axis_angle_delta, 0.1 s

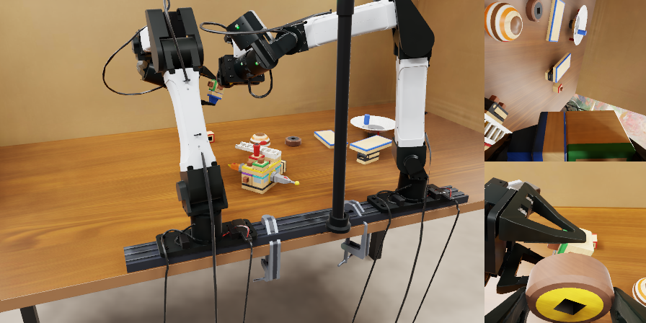R 316 100 274, 89 16 -42, 14 -99 -10, 51. L 389 121 221, 5 -92 -39, 17 -38 91, 63. Camera -722 420 517, 87 -30 -40, -33 -95 -1

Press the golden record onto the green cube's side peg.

right position: -0.3 -0.3 -1.7; rotation: -0.96 -0.28 -0.01 8.6; gripper: 1.1
left position: 0.0 0.0 0.0; rotation: -0.28 0.96 -0.09 0.1; gripper: 2.3
